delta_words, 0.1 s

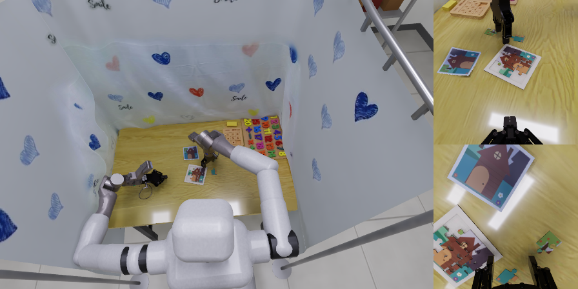R -76 1271 611, -5 100 2, 76 3 65, 51. L -300 1238 515, 79 54 29, 35 1 -94, 0. Camera 1302, -2 87 50, 100 2 0

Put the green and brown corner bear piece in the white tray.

R right 30 down 7 away 50 ccw 3 tipright 2 open 1 L right 0 tipaway 0
